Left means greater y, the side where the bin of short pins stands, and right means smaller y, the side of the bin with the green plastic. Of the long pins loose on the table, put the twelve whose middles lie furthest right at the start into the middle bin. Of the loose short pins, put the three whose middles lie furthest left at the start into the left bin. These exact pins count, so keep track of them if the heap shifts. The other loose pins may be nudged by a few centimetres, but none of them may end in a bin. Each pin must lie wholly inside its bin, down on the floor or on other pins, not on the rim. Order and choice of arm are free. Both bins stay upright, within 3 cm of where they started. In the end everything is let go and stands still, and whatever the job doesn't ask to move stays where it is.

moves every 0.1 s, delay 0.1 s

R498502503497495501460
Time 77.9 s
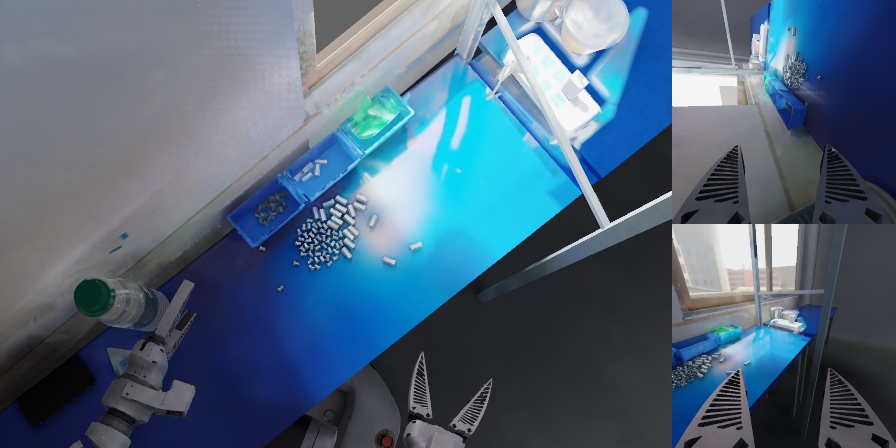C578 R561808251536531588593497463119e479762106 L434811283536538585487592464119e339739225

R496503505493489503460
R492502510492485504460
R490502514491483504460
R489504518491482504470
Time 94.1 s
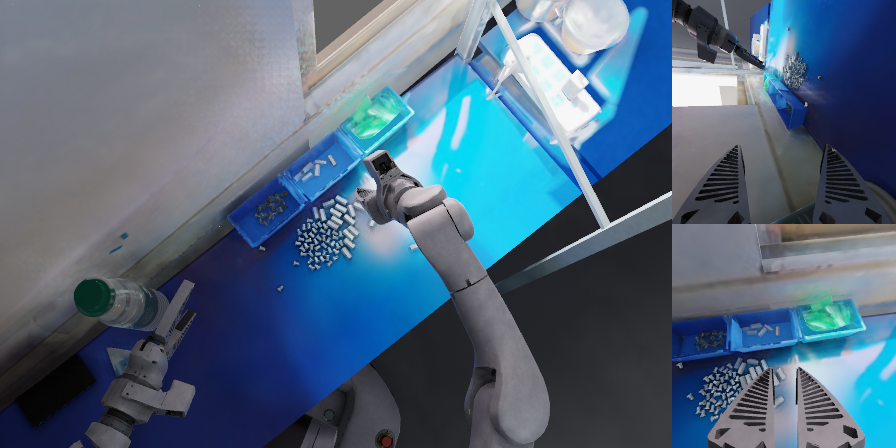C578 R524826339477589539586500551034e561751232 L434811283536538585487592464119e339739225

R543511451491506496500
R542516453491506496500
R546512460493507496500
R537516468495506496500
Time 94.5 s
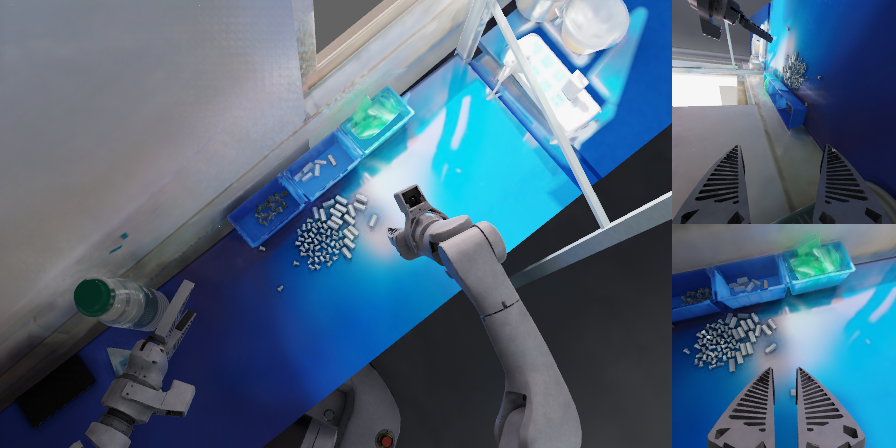C578 R539833321484594530589501545034e570750225 L434811283536538585487592464119e339739225

R530521475496505496500
R514521483496503498500e507497493
R504519490496502500500e503493499
R503500506
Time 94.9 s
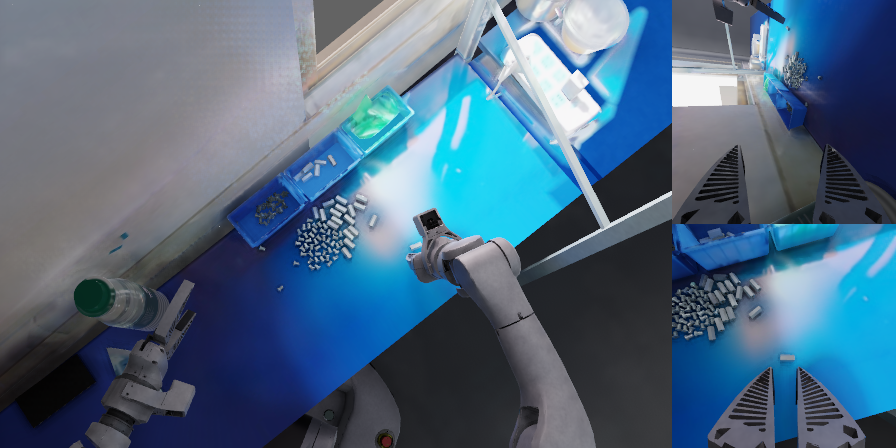C578 R550843310490597524592500539034e575750219 L434811283536538585487592464119e339739225

R499495505
R497496502
R498498502
R498498502
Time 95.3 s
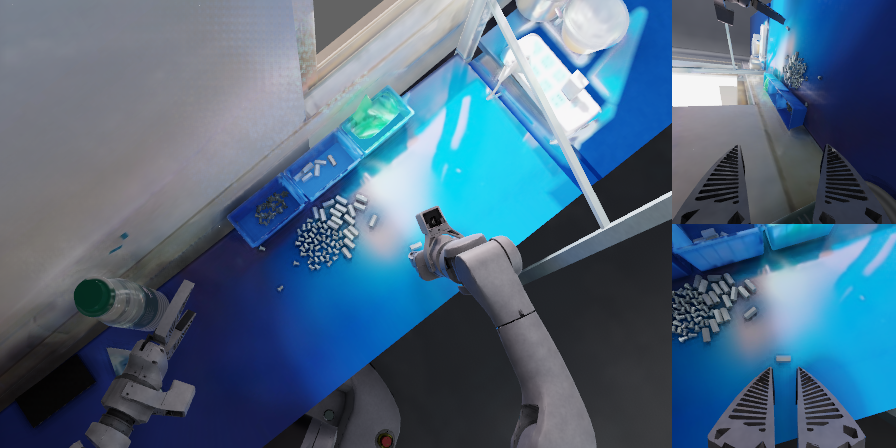C578 R550843311490596524592500538034e575749220 L434811283536538585487592464119e339739225

R498497502
R499498501
hold
hold
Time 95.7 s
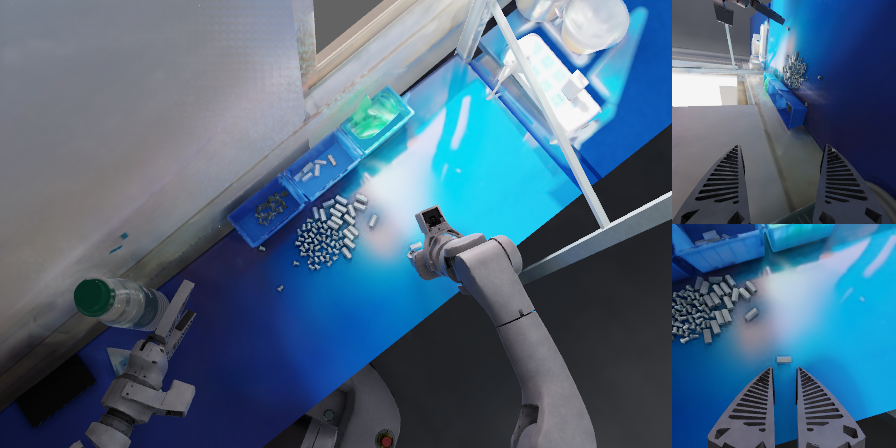C578 R549842312490596524592500539034e574748220 L434811283536538585487592464119e339739225

hold
R497503507500496500500
R495506512500492500500
R495503513501493499500
R497503509501497499500e499488505
R500507505e501489502
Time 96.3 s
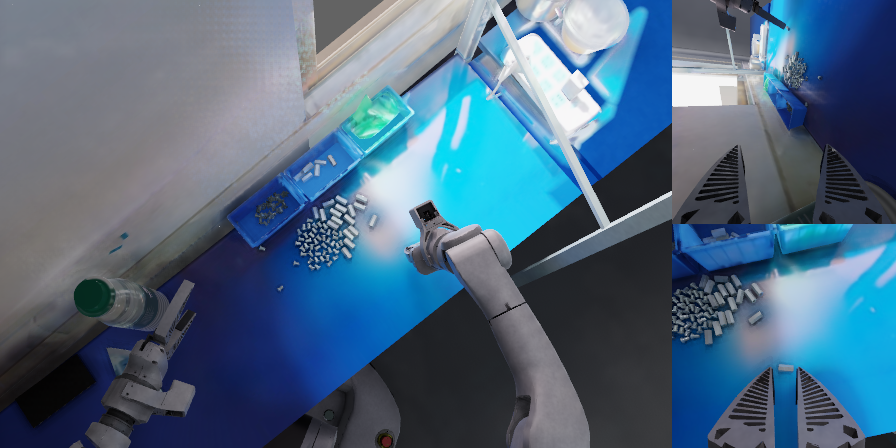C578 R547845314488597523589501546034e573747222 L434811283536538585487592464119e339739225

R501499508
R500501504
R500505501
R500507500
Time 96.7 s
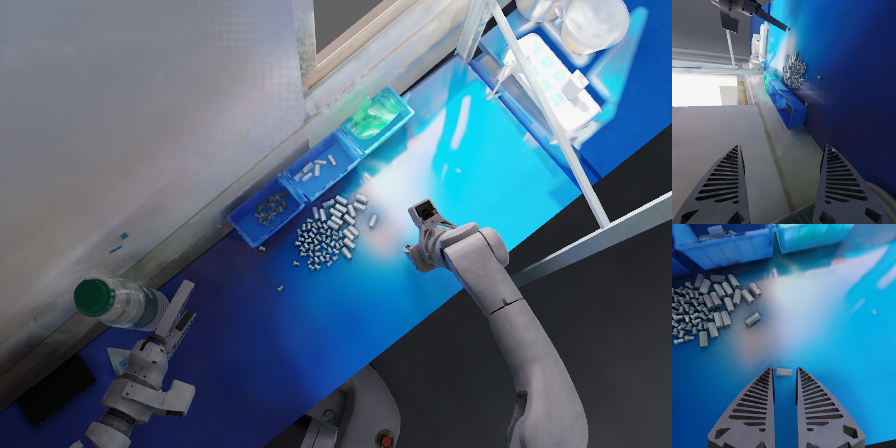C578 R547846316488596524589500546034e573744223 L434811283536538585487592464119e339739225

R499508499e502493500
R500509498e502492500
R501499506
R501500502
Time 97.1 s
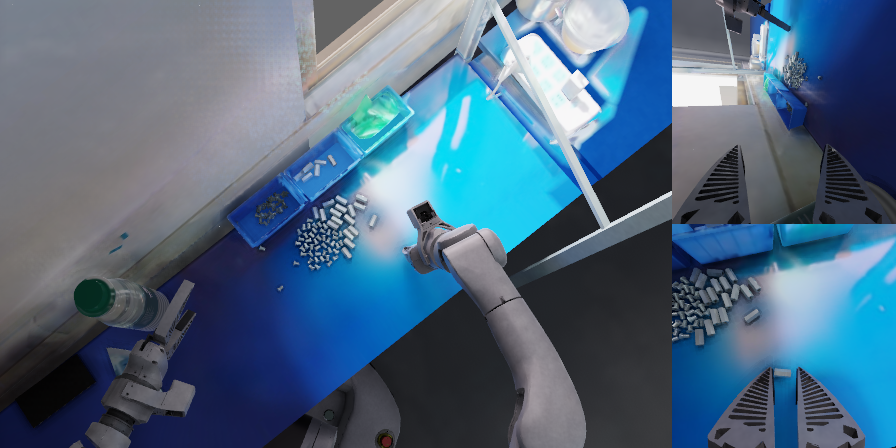C578 R547849316488596523589500546034e573743224 L434811283536538585487592464119e339739225

hold
hold
hold
R500501500500500500484
R500501500500500500484
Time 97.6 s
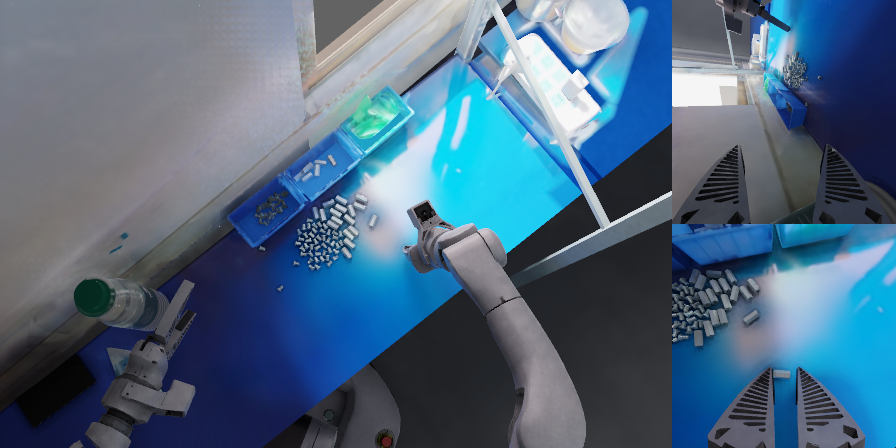C578 R547849316488596524589500546029e573743224 L434811283536538585487592464119e339739225

R500501500500500500493
R500501500500500500494
R500501499500500500494
R500501499500500500494
R498487500501499501504
R497474502
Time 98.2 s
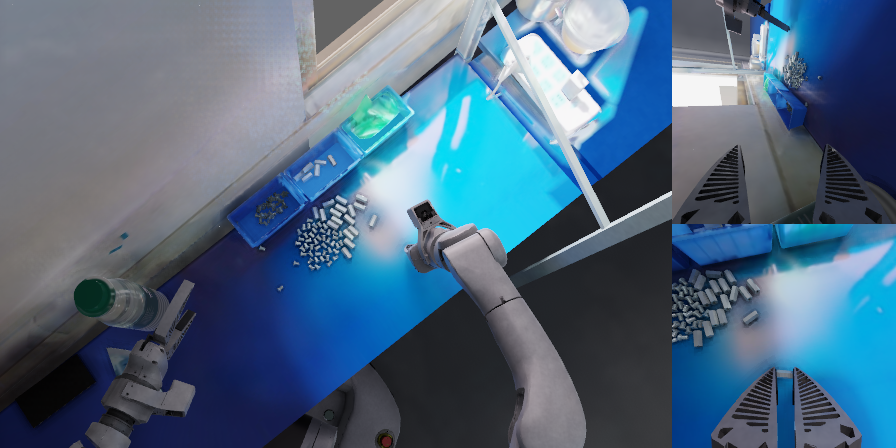C578 R547849316488596524589500546024e573742224 L434811283536538585487592464119e339739225

R488456510503498502500
R478446517504497503500
R468450524505497503500
R460457528505496503500
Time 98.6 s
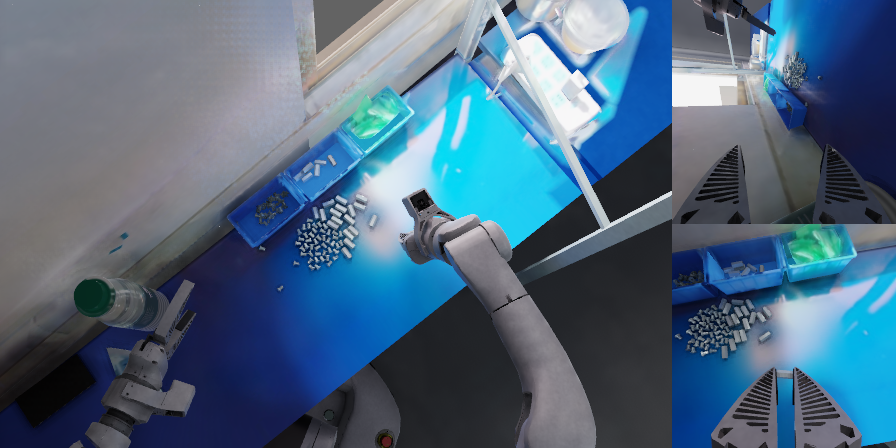C578 R538830323483594529587501549024e572735226 L434811283536538585487592464119e339739225

R455468531505496502500e479483522
R451475534505496503500e475486524
R449481539506495503500
R446488538506495503500
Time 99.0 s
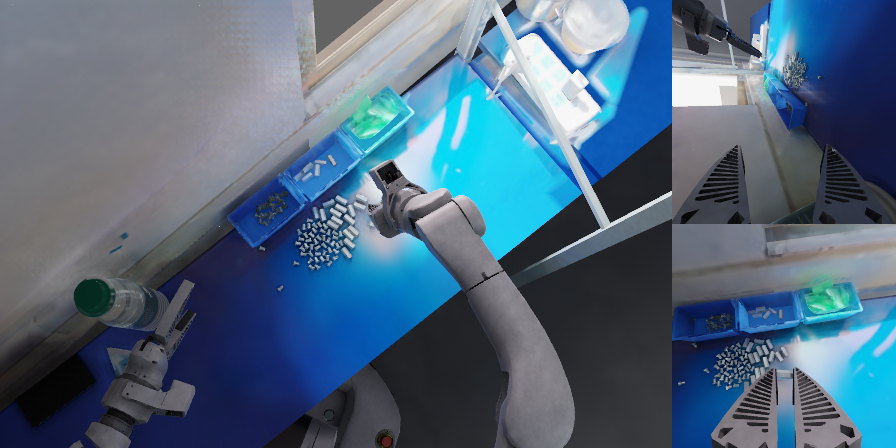C578 R522821335478592533585501553024e565731234 L434811283536538585487592464119e339739225

R447500539506496503500
R447514537505496503500
R457534529504496503500
R466550522504495503500
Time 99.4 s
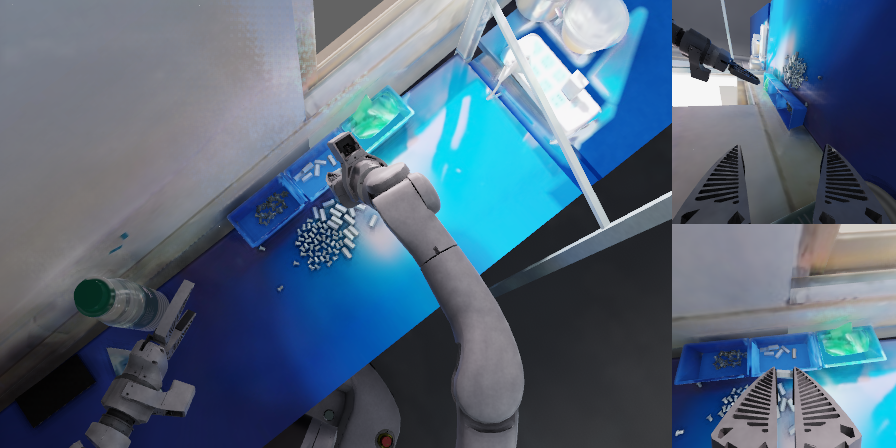C578 R502821351472587540582500558024e551735242 L434811283536538585487592464119e339739225

R478552513502497502500
R485546508501499501500
R491533504e483526499
R494523501e487519499
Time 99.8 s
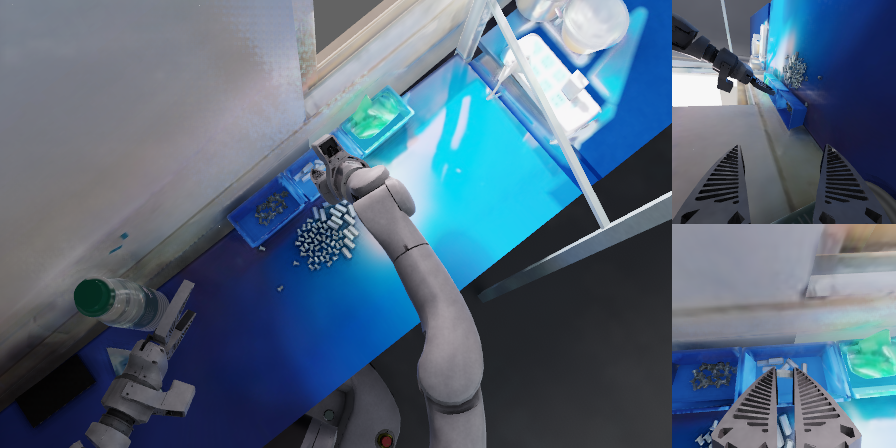C578 R494840359469585543580498560024e541746244 L434811283536538585487592464119e339739225

R496515497
R499507498
R500502499
hold
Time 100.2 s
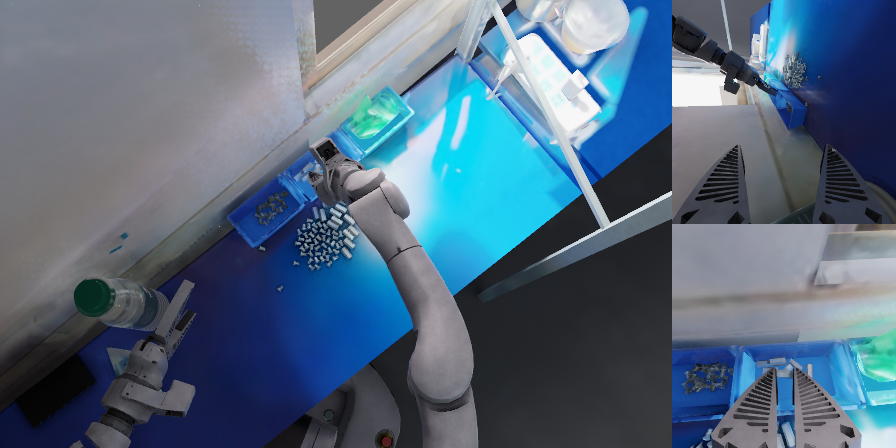C578 R493843358469585542580500560024e539749244 L434811283536538585487592464119e339739225

hold
hold
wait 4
R500496499500500500514
R501492499500500501511
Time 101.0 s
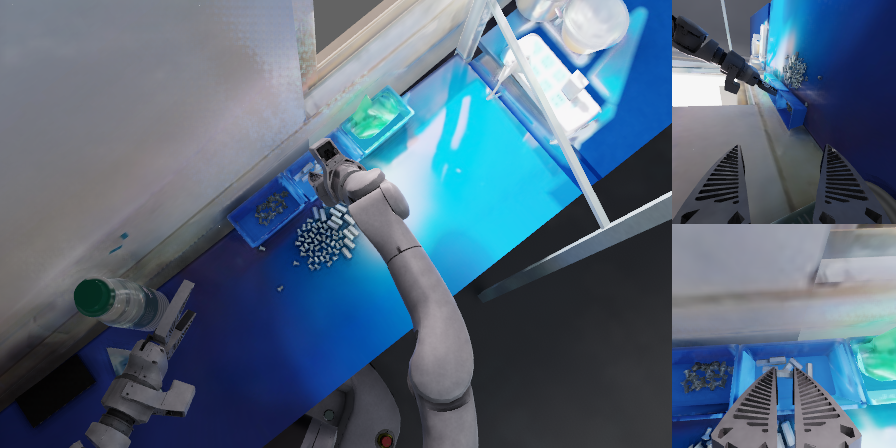C578 R493843358469585542580500560026e539749244 L434811283536538585487592464119e339739225

R505476495500505501506
R507460492499509501500
R514459481498519501500
R518463472498528502500
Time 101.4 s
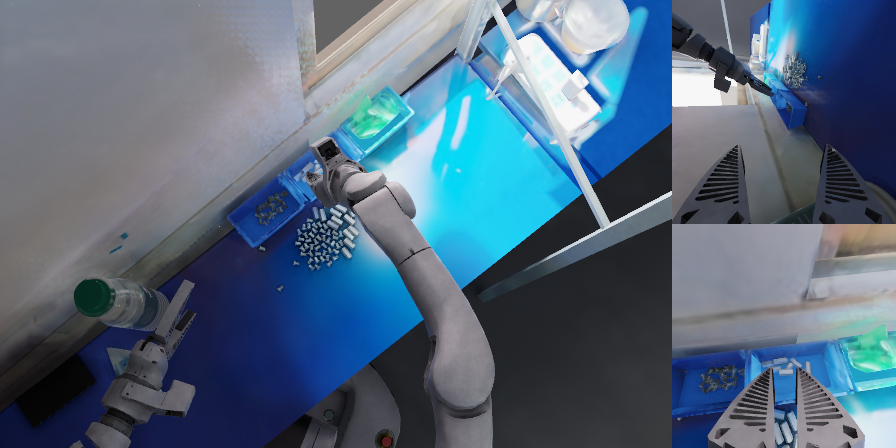C578 R494833356471585545585501552033e545747243 L434811283536538585487592464119e339739225

R522481454496533502500e532533474
R526490442495538502500e535540466
R530501432495542503500e551513463
R534509423493547503500e560469467
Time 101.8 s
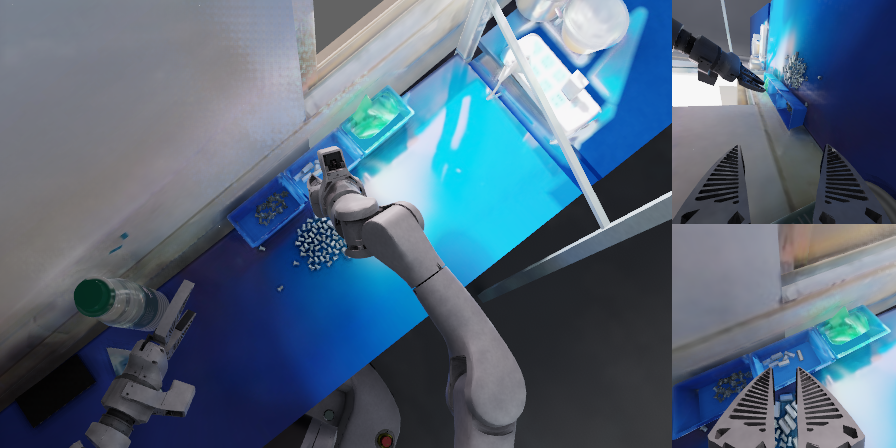C578 R498825345485583553598506519033e555749236 L434811283536538585487592464119e339739225

R539522423492548503500e549442479
R544523432494550503500e529428494
R544529447495548502500e509442504
R544535460495545501500e494461512
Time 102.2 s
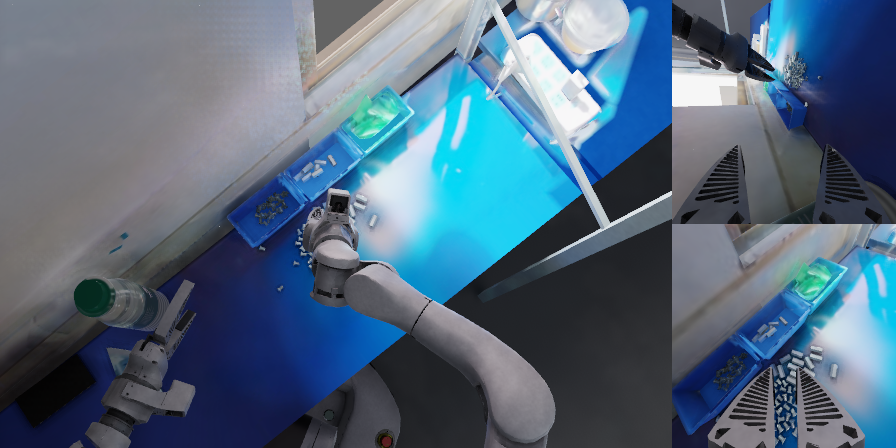C578 R503833327499586550598511482033e565742232 L434811283536538585487592464119e339739225

R535528476497535500500e487476514
R521517491499522499500e484488513
R504503502501508499500
R500499503
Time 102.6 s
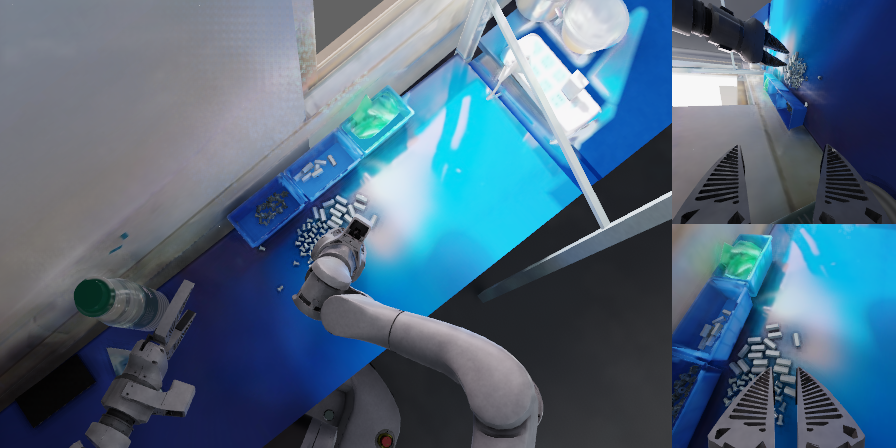C578 R513843318517588544584511446033e562734235 L434811283536538585487592464119e339739225

hold
hold
hold
hold
hold
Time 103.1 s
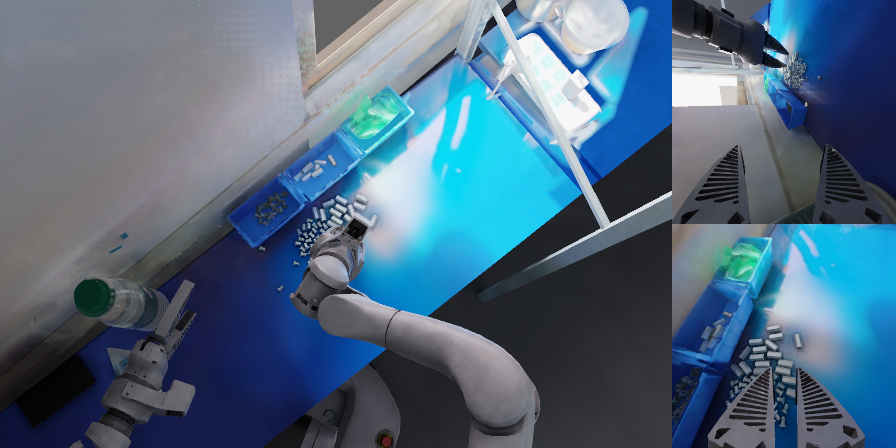C578 R513843318517588544583510446033e561734236 L434811283536538585487592464119e339739225

hold
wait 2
R504501507
R507502512
R505503510
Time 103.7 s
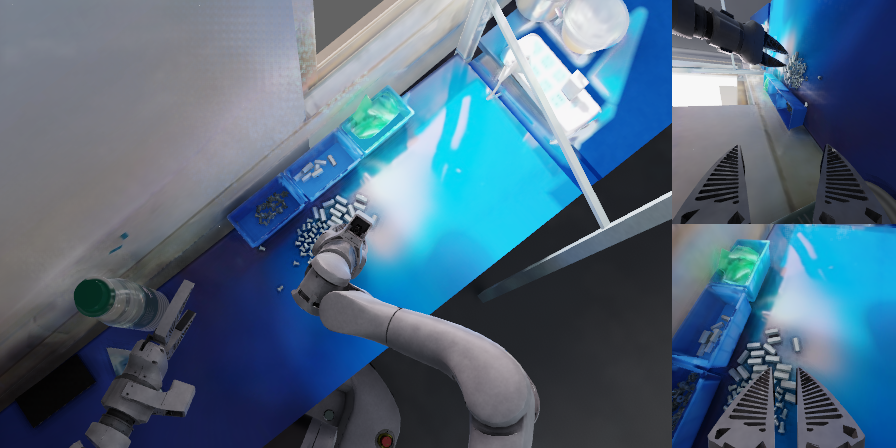C578 R515843320519588544583510445033e561733236 L434811283536538585487592464119e339739225

R502507506e495491504
R499510503e494491505
R498501506
R499502503
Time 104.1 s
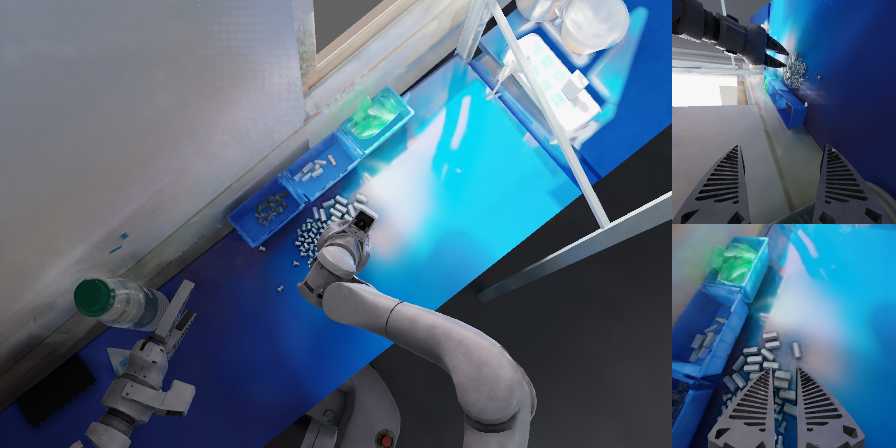C578 R516846322518588543583510445033e560732237 L434811283536538585487592464119e339739225

R499505502
R499506501
R498507500
R498506500
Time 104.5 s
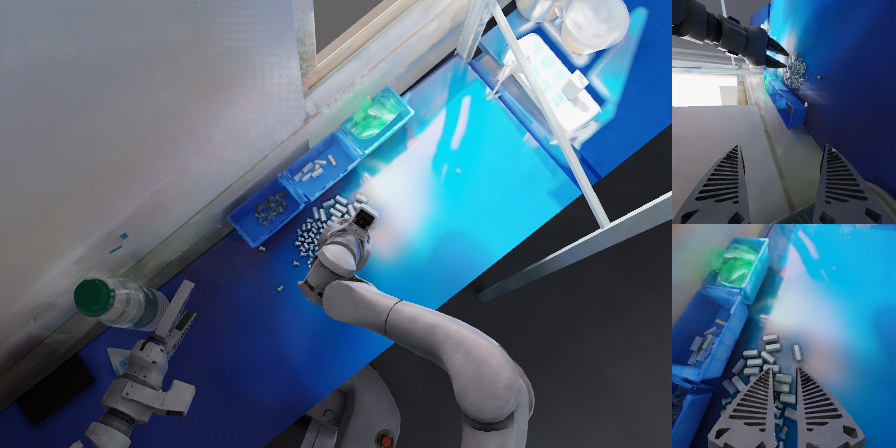C578 R517847323518588544583510445033e559732238 L434811283536538585487592464119e339739225

R497506499e497498502
R497506499e498498502
R498501502
hold
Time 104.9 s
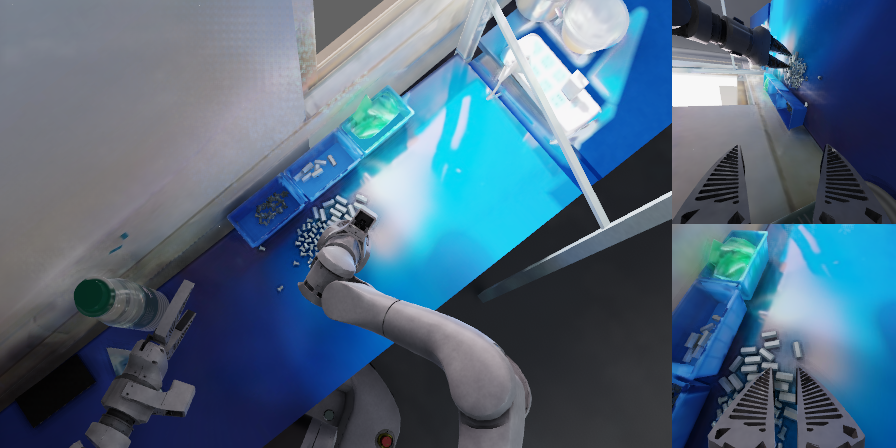C578 R516849322518588543583510445033e558732238 L434811283536538585487592464119e339739225

hold
hold
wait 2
R500501500500499500484
R500501500500499500484
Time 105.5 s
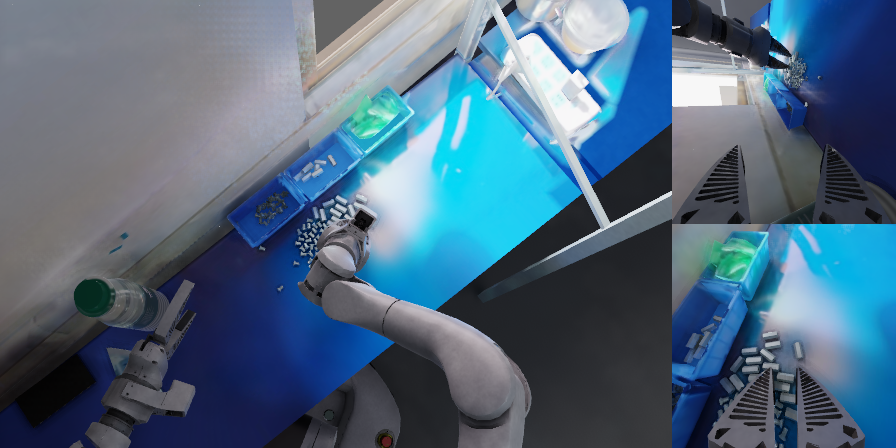C578 R516849323518588544583510445025e559732238 L434811283536538585487592464119e339739225

R500500500500500500494
R500500500500500500494
R500500500500500500494
R500488500500496499504
R499476500501492499500
R500459503502485499500
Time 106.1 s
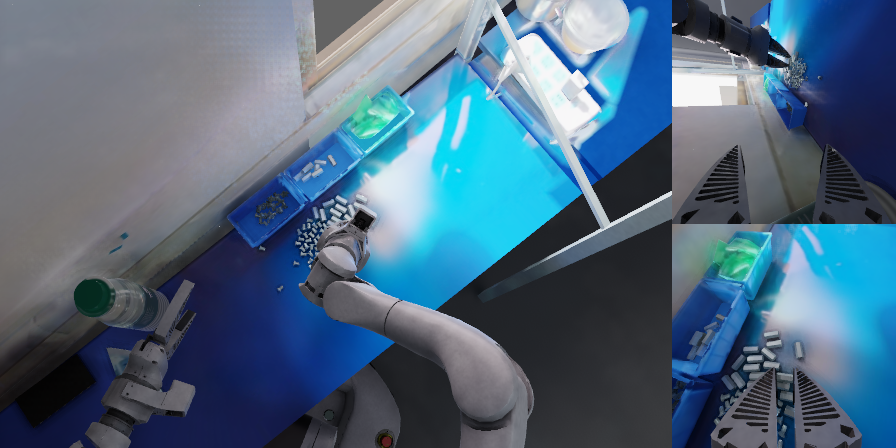C578 R516845322516588545586510450024e561728237 L434811283536538585487592464119e339739225

R500449504502478498500
R499445508502475497500
R497446511502475497500
R492455523502475498500
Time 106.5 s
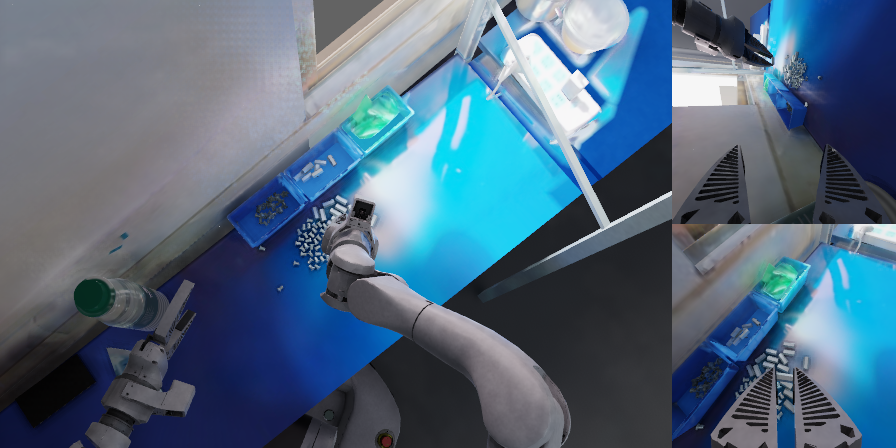C578 R513828325504587549597508478024e566716232 L434811283536538585487592464119e339739225

R486463533502475498500e493489504
R480480539502475497500e482505516
R477499539501475497500
R475520533500475497500
